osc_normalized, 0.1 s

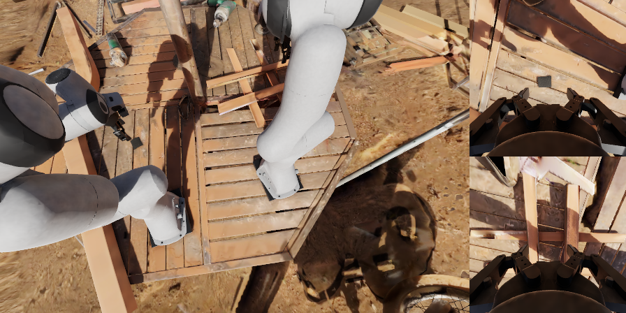R 507 -508 164, 2 0 -100, -100 2 -2, 85. L 360 321 145, 1 -1 -100, -99 -16 -1, 85. Camera -181 1 864, 33 -12 -94, -35 -94 0

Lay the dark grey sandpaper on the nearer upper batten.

[-0.116, -0.110, 0.075, 0.000, 0.000, 0.000, -0.99, 0.006, 0.008, -0.120, 0.000, 0.000, 0.000, -1.00]
